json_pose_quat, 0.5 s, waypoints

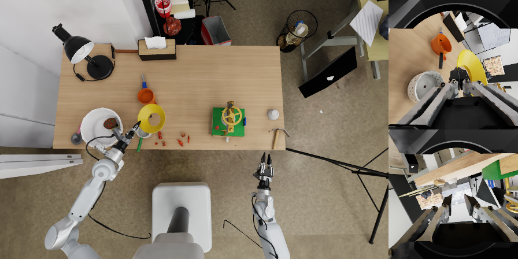R 461 -517 59, 96 -21 -17, 25 92 29, 31. L 645 176 138, 80 -43 -41, 14 -54 83, 3. Camera 474 -110 1127, 13 0 -99, -2 -100 0
{"right": {"position": [0.461, -0.517, 0.059], "rotation": [0.644, 0.195, 0.740, 0.028], "gripper": 0.031}, "left": {"position": [0.645, 0.176, 0.138], "rotation": [0.394, 0.796, 0.269, 0.372], "gripper": 0.003}}

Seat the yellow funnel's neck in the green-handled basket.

{"right": {"position": [0.459, -0.553, 0.055], "rotation": [0.637, 0.136, 0.758, -0.036], "gripper": 0.032}, "left": {"position": [0.610, 0.217, 0.133], "rotation": [0.406, 0.778, 0.302, 0.374], "gripper": 0.000}}
